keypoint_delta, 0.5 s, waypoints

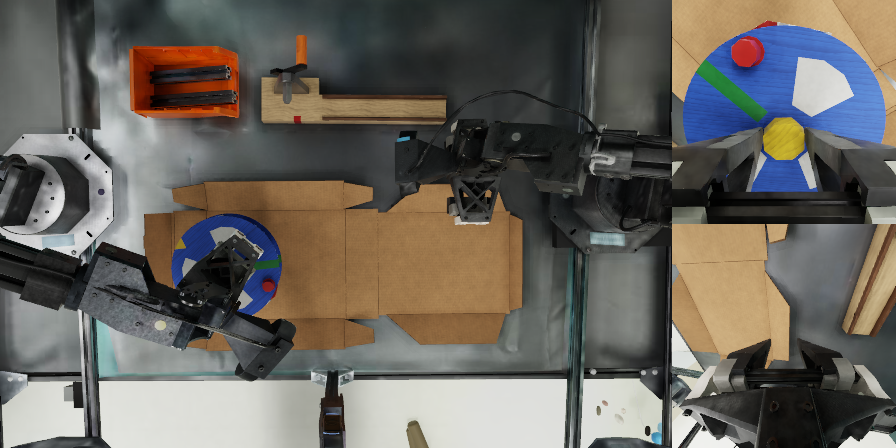R 206 795 35, 0 98 -17, 0 17 98, 45. L -151 704 -93, -1 100 10, -64 7 -76, 30. Camera 864, 1 100 -3, 100 -1 0

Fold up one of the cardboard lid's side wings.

R500500500500499496500501504 L502506466517498507488504450
